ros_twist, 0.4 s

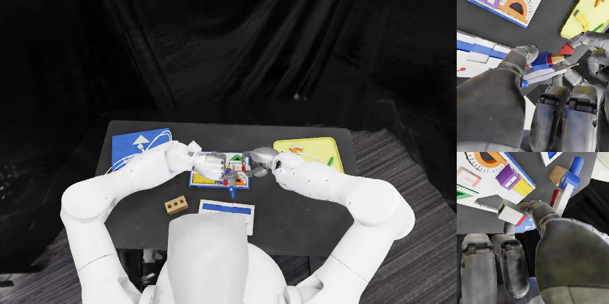R 475 -98 164, -11 49 -86, -99 -14 4, 19, tips -42 -83 196, -42 -108 196, -22 -77 99, -3 -78 93, 16 -85 82. L 458 -33 186, 32 -59 -75, -28 -81 52, 37, tips -50 70 198, -51 117 198, -28 75 100, -8 77 94, 9 86 86. Camera 78 -28 1154, 43 -1 -90, -1 -100 0

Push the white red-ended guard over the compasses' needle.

right_twist: {linear: {x: 0.037, y: 0.020, z: 0.038}, angular: {x: 0.24, y: 0.30, z: -0.59}}
right_gripper: {position: 0.004}
right_thumb: {thumb_x: 0.000, thumb_y: 0.000, thumb_z: 0.000}
right_index: {index_x: 0.000, index_y: 0.000, index_z: 0.000}
right_middle: {middle_x: 0.000, middle_y: 0.000, middle_z: 0.000}
right_ring: {ring_x: 0.000, ring_y: 0.000, ring_z: 0.000}
right_little: {little_x: 0.000, little_y: 0.000, little_z: 0.000}
left_twist: {linear: {x: 0.000, y: 0.000, z: 0.000}, angular: {x: 0.00, y: 0.00, z: 0.00}}
left_gripper: {position: 0.030}
left_thumb: {thumb_x: 0.000, thumb_y: 0.000, thumb_z: 0.000}
left_index: {index_x: 0.000, index_y: 0.000, index_z: 0.000}
left_middle: {middle_x: 0.000, middle_y: 0.000, middle_z: 0.000}
left_ring: {ring_x: 0.000, ring_y: 0.000, ring_z: 0.000}
left_little: {little_x: 0.000, little_y: 0.000, little_z: 0.000}
